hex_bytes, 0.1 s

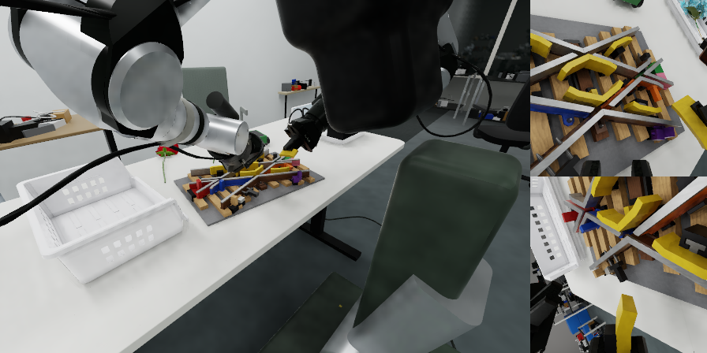R 79 308 751, -70 58 -42, 57 80 18, 16. L -50 296 653, 20 59 79, 83 -53 18, 22. Camera 447, 0 48 88, 100 0 0

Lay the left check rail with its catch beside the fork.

8167CA82C848802842FF681180A7F87BA81F729C44
